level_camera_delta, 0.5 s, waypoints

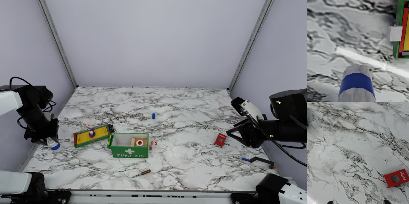R 285 406 334, -44 69 57, 80 1 60, 44. L -410 524 363, -1 100 1, 93 1 37, 36. Camera 643, 1 65 76, 100 -1 0

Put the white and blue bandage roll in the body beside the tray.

R500500500500500500501 L701445526499535499464
